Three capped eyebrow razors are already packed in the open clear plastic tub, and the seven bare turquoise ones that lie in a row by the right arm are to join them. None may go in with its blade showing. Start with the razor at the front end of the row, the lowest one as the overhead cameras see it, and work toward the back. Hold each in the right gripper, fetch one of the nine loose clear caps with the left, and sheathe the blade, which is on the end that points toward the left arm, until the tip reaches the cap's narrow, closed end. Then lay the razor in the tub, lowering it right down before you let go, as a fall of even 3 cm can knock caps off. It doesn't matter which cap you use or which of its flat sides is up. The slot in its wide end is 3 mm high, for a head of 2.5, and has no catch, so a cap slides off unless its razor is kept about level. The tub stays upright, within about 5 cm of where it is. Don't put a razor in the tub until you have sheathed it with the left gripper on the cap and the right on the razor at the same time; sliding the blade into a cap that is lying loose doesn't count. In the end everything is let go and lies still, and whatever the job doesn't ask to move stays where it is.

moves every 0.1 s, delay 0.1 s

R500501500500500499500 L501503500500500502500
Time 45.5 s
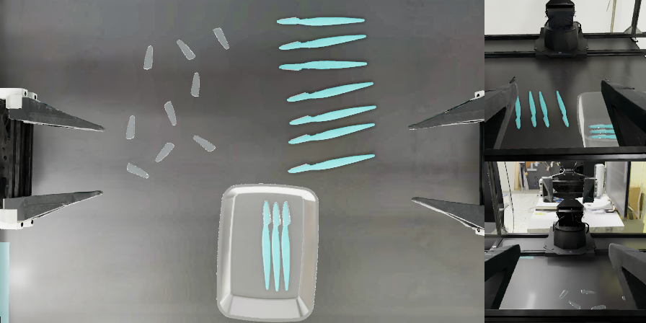C589 R546631251401485501501502600066 L462647252600503496496500400066

R500503500500500498500 L501505500500500505500
R499504500500500495500 L503511500501500511500
R499505500500500493500 L506513500501500515500
R498504501500500491500 L508515500501500519493
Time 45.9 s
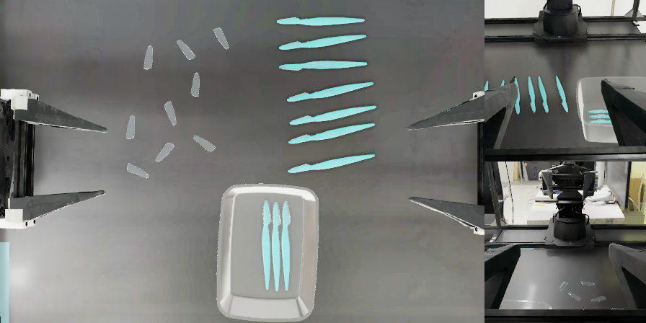C589 R545635251400492501501502600066 L462652252599516496496500400066

R498502501500500489500 L508517501501500521493
R498502501500500488495 L508516501501499521492
R498501501500500488495 L508516501502498521500
R497502501500500488495 L509516502502496521495
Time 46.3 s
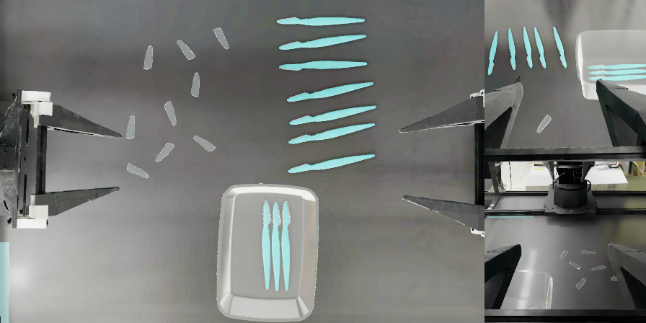C589 R544639251400509501501502600062 L464661253591542498498498400056

R497503500499500487500 L509516500502496520500
R497503500499500487500 L509514500502493519495
R497502500500500487500 L508513501501491518500
R497502501500500487500 L508510501501488515500
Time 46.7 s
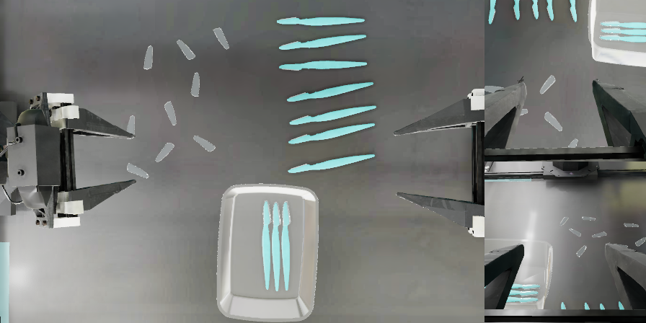C589 R543644251404528501502503600059 L466669253576565505508499400051

R497502501500500487500 L508509503500486513500
R496503501500500487495 L507507502499484511500
R496503501500500487495 L507505503499483510500
R496505501500500487495 L506505503499482509500
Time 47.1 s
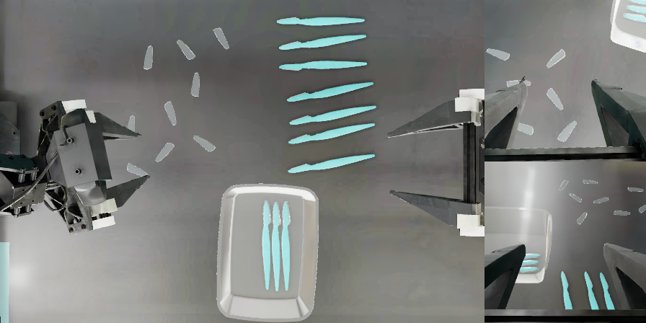C589 R541648251411546501502503600055 L467675254561577518529499404051

R496504501500500488500 L506504503498482508500
R496507501500500488500 L506504502497482507500
R495509501500499487500 L506503502497481507500
R494511501501499488495 L506503502496481507500
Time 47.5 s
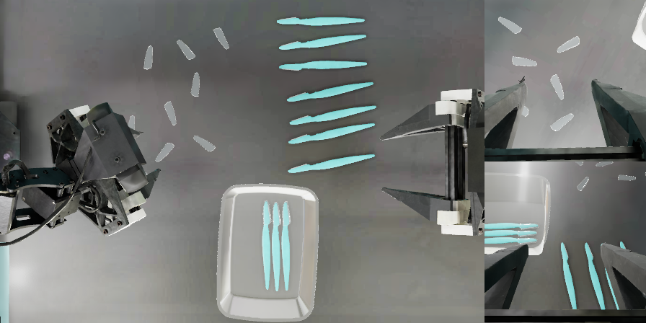C589 R540655251421562501503502600053 L468679256546584528552500414051

R493513502500499489495 L506504502495481507500
R493515502500498491495 L506504502494481506495
R493517502500498493500 L506504504494480506495
R492517502500498494500 L506504506493479505500
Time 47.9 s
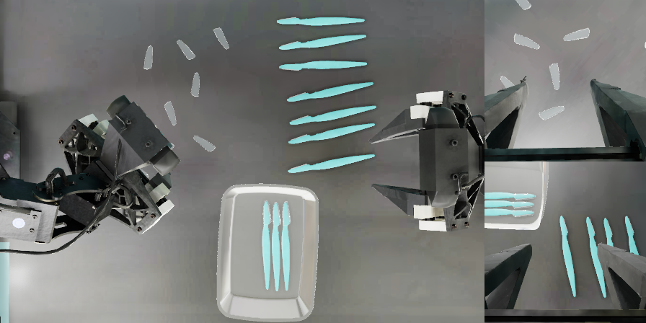C589 R538664252432573499501502600046 L469683255530590531570501428047

R492518501500498495500 L505505506493479505500
R492518502500498496500 L506504505492479504500
R493520502500498496500 L505504505492479504500
R495522502500498495495 L506503505492479503500
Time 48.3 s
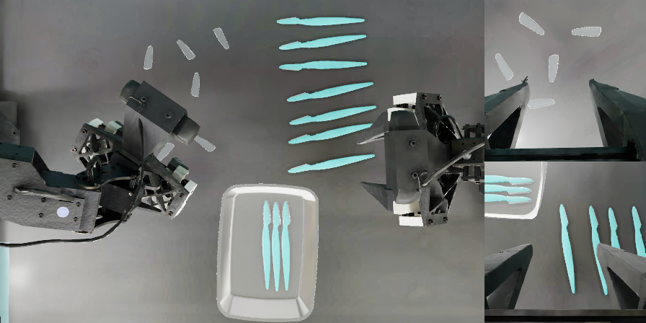C589 R536672252438579498498501600046 L470687256516595528586501449046

R495524501500498494495 L505504505491479503500
R494523502500498494495 L505504505491479502500
R495523502501498494500 L506503505491479502500
R495522502501498495500 L506503505490479501500
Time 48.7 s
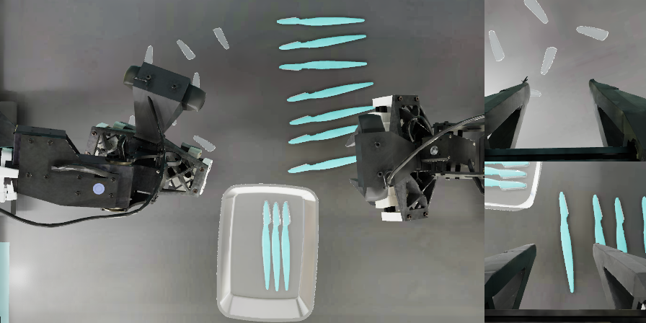C589 R534682252446584496495502600040 L472691257505598520596501472046

R494522502501497495500 L506504505490479500500
R494521501500497496500 L506503505490479500495
R494519502500498496500 L507503504490479499495
R494515502500499497495 L507503504490479498500
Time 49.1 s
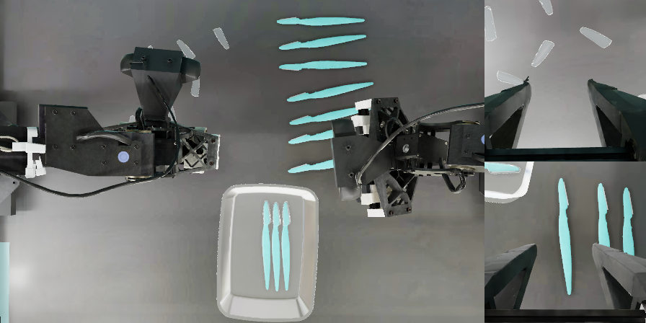C589 R533692252454589495492501600040 L473695258499600508600502497042

R494513502501499497495 L507503504490479497500
R492510502501499498500 L507503504490479497500
R490507502501498499500 L507504504490479497500
R491505501 L505505504490479496500
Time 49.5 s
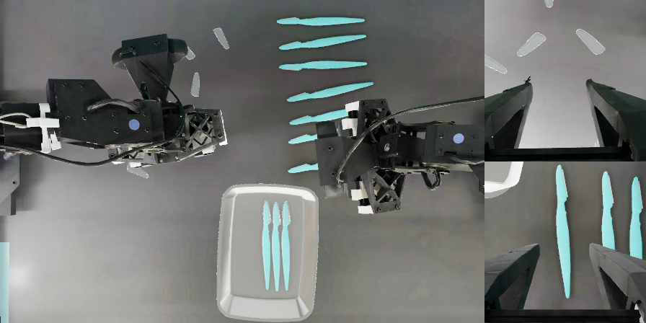C589 R532700253460592495491501600035 L476698259501600496597500523042

R491503501501499500500 L504506505490479496500
R491502501500499500500 L503507504491479495500
R491501501500499500500 L503507504491479495500
R492500501 L503506504491479494500
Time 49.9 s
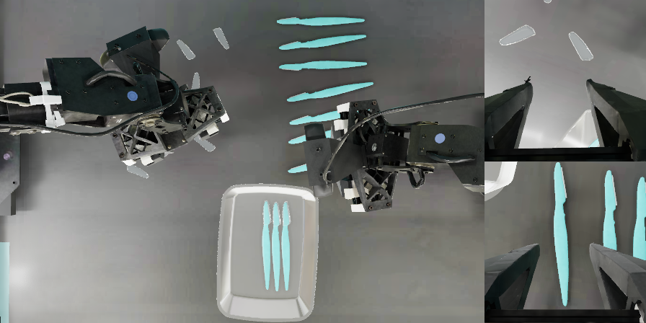C589 R532704253464593495489502599035 L478702260508599486589499546042

R492499501501499501500 L503506504491479494500
R492496501 L504505504492480494495
R492494501 L504504503493482494495
R492493500500499503500 L502502502494486495500
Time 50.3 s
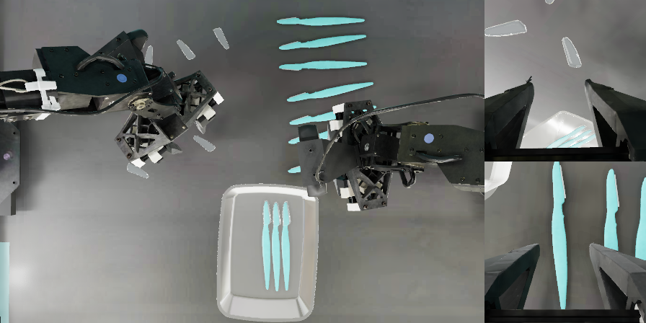C589 R531707253466594495489501599035 L480706261518596480575500566038

R493492500500499503500 L502501503495486494500
R492491500500500503500 L502501503495486494500
R493491500500500503500 L502499502496489495500
R493491500500499503500 L501497502497491496500
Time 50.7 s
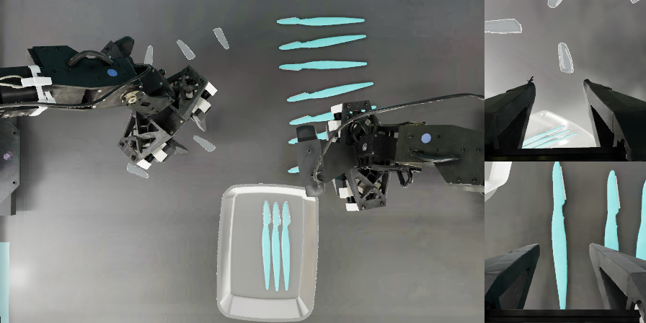C589 R531707253466594495488501599035 L481709262526594478565500576038

R495492500 L501497502497491496500
R497493500 L501495502498494496500
R498495501 L501493502499497497500
R499497501 L500492502
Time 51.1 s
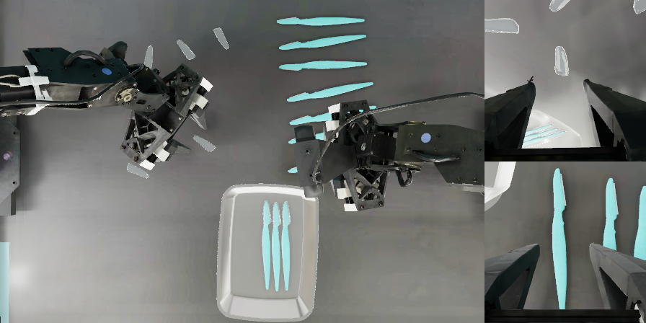C589 R530705253465593494488501599035 L481710262529593478560500580038

R499498501 L500492501
R499498501 L500492501
L500492502
L500493501
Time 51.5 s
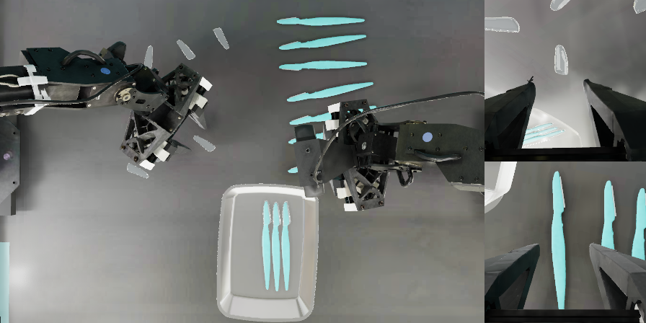C589 R529705253464593494488501599035 L481709262530593478559500581038

L500495501
L499498500
hold
hold
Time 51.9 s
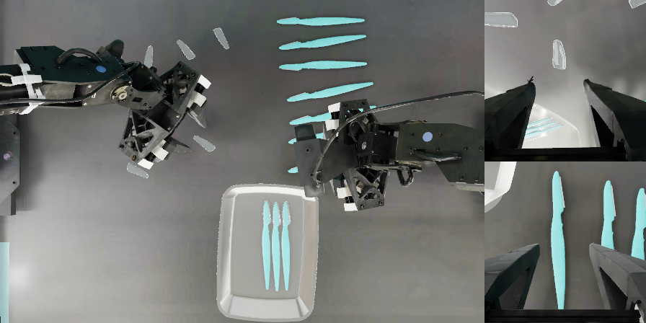C589 R529705253464593494488501599035 L481708262531592478559499581038

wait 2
R500504498 L500503499
R500508497 L501506498
R500516495 L501513495500499500500
R503524493 L501519493
R505522493 L500517493
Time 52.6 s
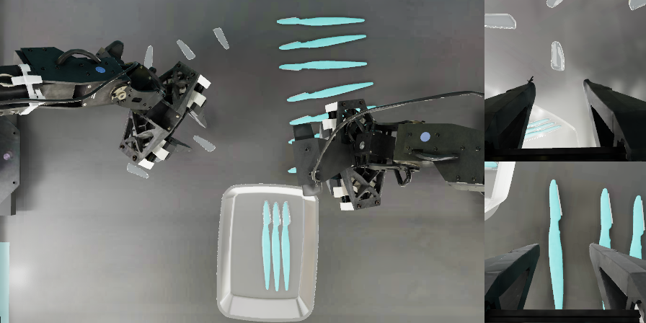C589 R528706253461592495489501599035 L482710263533592479558498582038

R506522493 L500516493
R507522493 L499516493
R508520494 L499515494
R508519494 L499513494
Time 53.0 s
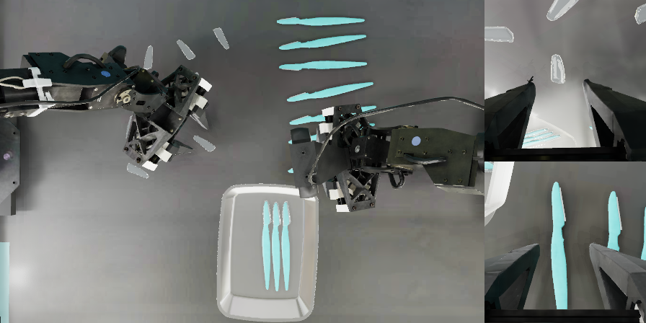C589 R527711252461592495489501599035 L482713262533592479557498582038

R508518495 L499513494
R509516495 L498511494
R509516496 L498511495
R508516496 L498512495
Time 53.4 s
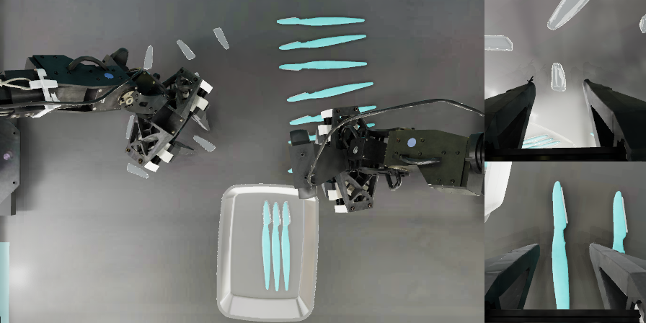C589 R527713252461592495489501599035 L482715262533592479557498582038

R509517496500499497500 L499513495
R509516496 L498513495
R509513496 L498510495
R509511495500499497500 L498508495
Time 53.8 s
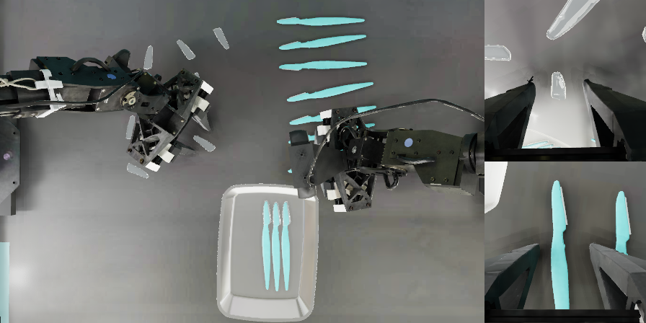C589 R527716252461592495489501599035 L482718262533592479557498582038

R509510495500499497500 L498506495
R509510496500499497500 L498506495
R509509496500499497500 L498506495
R509509496500499497500 L498506495
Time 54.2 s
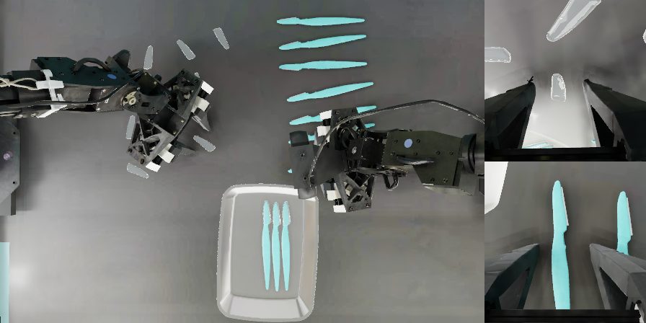C589 R527716252461592495489501599035 L482718262533592479557499582038

R509509497500499497500 L498505496
R509509496500499497500 L499505496
R508509497500499497500 L499505496
R509509496500499496500 L498505496
R509509496500499496500 L499505496
R509509496500499496500 L498505496
R508508496500498497500 L498505496
R508509497500498497500 L498505496
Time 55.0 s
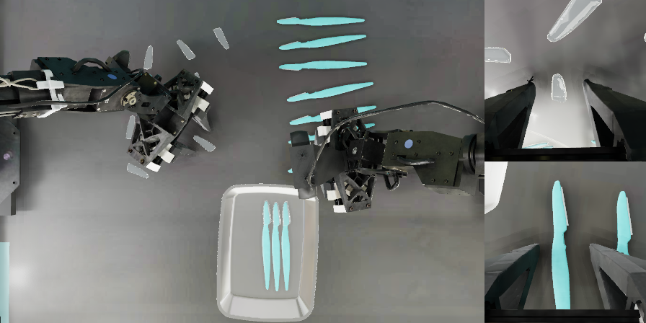C589 R527716252460592495489500599035 L482718262533592479557499582038

R509506497500499496487 L498504496500501502491
R509503497500499496487 L498502496500501502491
R508502499500499497488 L499502496500501501488
R506502501500500498494 L499503498500500501492
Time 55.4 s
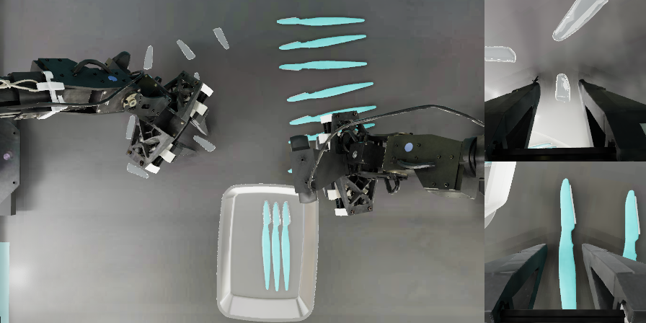C589 R528716250462592495488501599021 L482718261532592478558499582027

R505502501500500498493 L500502499500500501491
R505502501500500498495 L499502500501500501495
R504502501500501499491 L500502501501500500493
R503501501500501499493 L500501501501500500495
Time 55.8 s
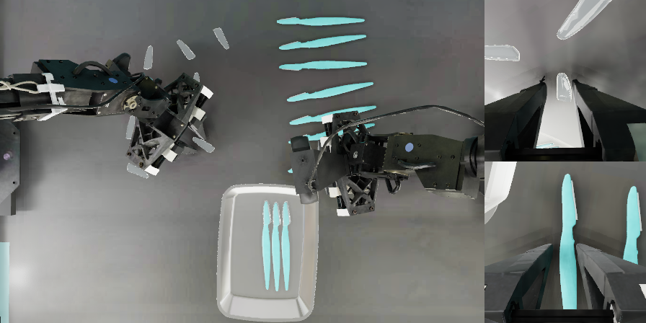C589 R528716250463593495487501599011 L482718260532592478558499581018

R503501501500501499489 L500502501500499501491
R503501501500500499491 L500501500500500501493
R503498500500500499492 L500501501500500500487
R502494500500500500492 L500501501500500500488
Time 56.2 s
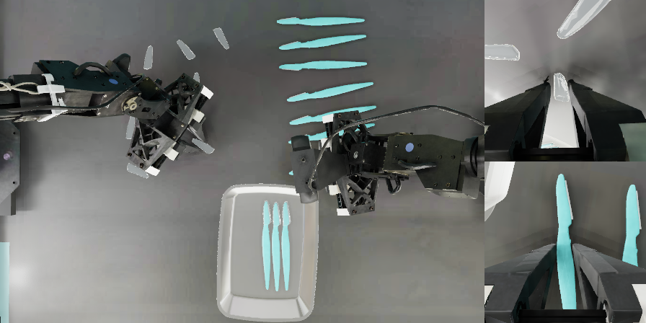C589 R529716251463593495488501599009 L482718260531592478558499581013

R500487500500500500492 L500496501500500500488
R498481500 L500491501
R496481501 L500487502500497500490
R492484501500500504492 L501485503500494499490
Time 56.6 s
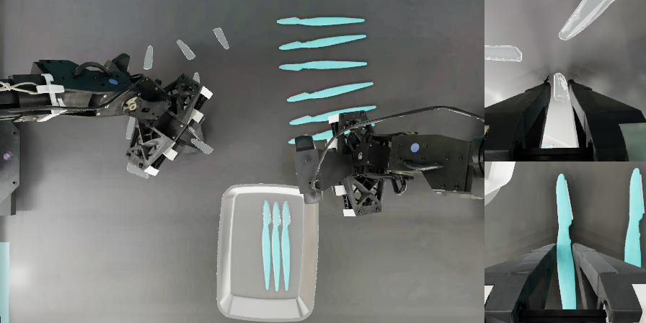C589 R532714250467594494487502599009 L481718260530593478557501582013

R490486501500500504492 L502484503501493498490
R490487501500500504492 L501484502501493498490
R489488502500500504492 L501487501500495498490
R489489502500501504492 L500490500500492498490
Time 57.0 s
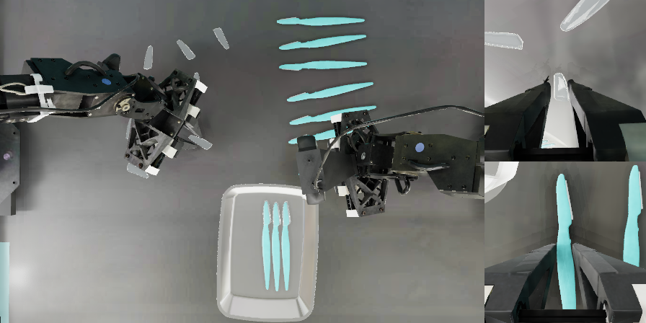C589 R532712250467594494487502599009 L481714262532593481550500587013

R489490502501500504492 L499491501500489499490
R489489501501500504492 L499491502501489498490
R488489501500500504492 L499492501501492498490
R488490501500500504492 L500494500500496498490
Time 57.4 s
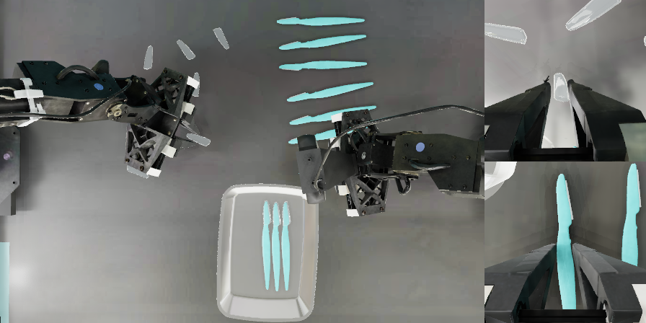C589 R531712250466594494488502599009 L480713263534593486538500592013

R492493500500500503492 L501495499
R495495501 L501495499
R497497501 L502494499
R498499500 L501495499
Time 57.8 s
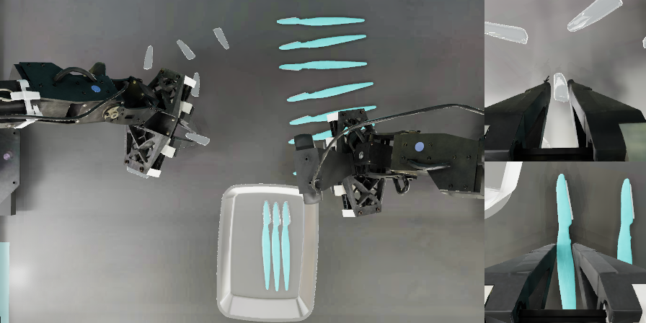C589 R530710251464593494488501599009 L480713263535593486538500593013

L501495499
L500498499
hold
hold
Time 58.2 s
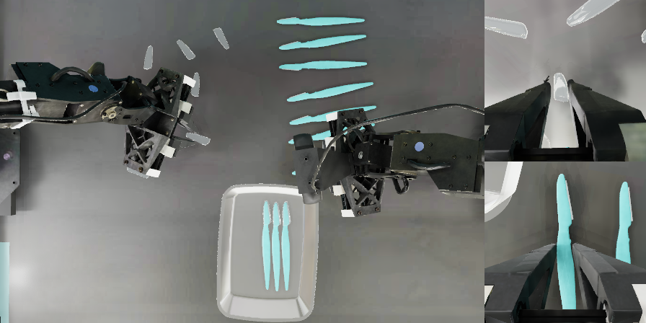C589 R529710251464593494488501599009 L480712263536592486537500593013

hold
R496500503500501500492 L500499500501498500490
R491499505500502501492 L500499501500496500490
R481498511500504501492 L498499502500491500490
R474499516500505500492 L497498504500487500490
R469498519500506500492 L496497505501483500490
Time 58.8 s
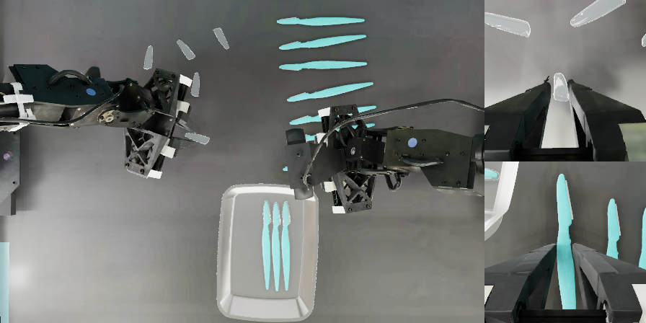C589 R523708254461592496491501600009 L480711263537592489527500596013

R467499520500507500492 L495497505501482500490
R467499519500507501492 L496497505501483500490
R467498519500507501492 L496498505501484500490
R471499517500506500492 L497499504501489500490
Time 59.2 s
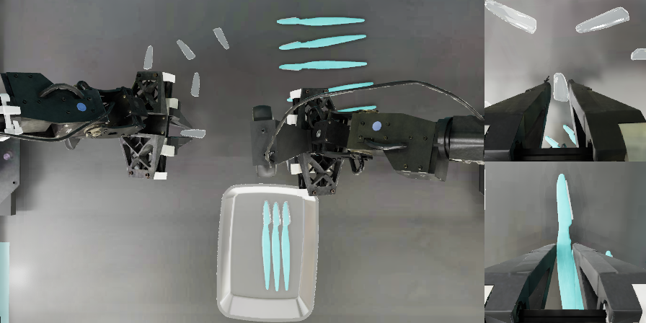C589 R511706260459591499499500600009 L478710265538592498503501600013

R476499515499505500492 L498500503502493500490
R485500510499503500492 L499500503501497500490
R487501508500503500492 L499501502
R487502505
